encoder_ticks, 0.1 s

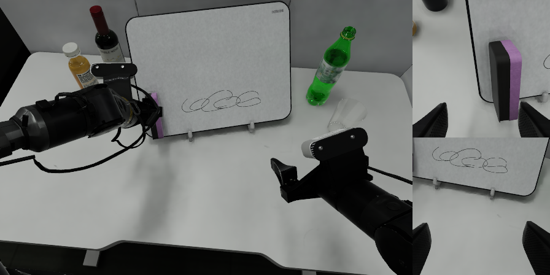R joints 30 53 -32 -1 20 -1, 252 -172 238, 72 40 -57, 49 -87 0, 79. L joints -36 91 -60 38 41 -68, 360 157 169, 57 6 -82, 13 -99 2, 59. Camera 7 -38 685, 51 6 -86, 11 -99 0
2386,2651,1681,2038,2280,2033,79,1642,3083,1366,2481,2513,1274,59

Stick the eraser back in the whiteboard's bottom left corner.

2386,2651,1681,2038,2280,2033,80,1762,2964,1526,2323,2301,1584,60
